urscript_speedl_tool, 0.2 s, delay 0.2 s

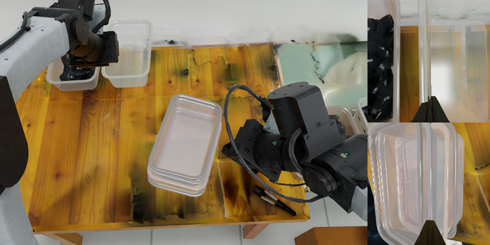R 72 566 240, -58 73 36, 70 67 -25, 0. L -191 620 498, 10 89 45, 99 -11 0, 2. Camera 707, -2 89 46, 100 2 0

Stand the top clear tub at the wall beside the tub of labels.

speedl(in_tool([0.000, 0.000, 0.000, 0.00, 0.00, 0.00]), a=5) # right
rq_move(255) # right
speedl(in_tool([-0.004, 0.001, 0.003, 0.00, 0.00, 0.00]), a=5) # left
rq_move(255) # left
